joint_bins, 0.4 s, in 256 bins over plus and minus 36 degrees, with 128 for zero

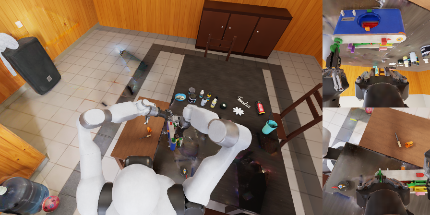R joints -90 -70 39 104 80 1 -54, 417 -173 164, -3 25 -97, 99 11 0, 7. L joints -53 -77 102 -76 73 1 -35, 557 -204 211, 8 -86 -51, 99 11 -2, 28. Camera -119 -62 1162, 63 -1 -77, 1 -100 2

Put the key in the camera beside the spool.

124 128 128 129 127 128 132 0 128 128 128 128 128 128 128 84
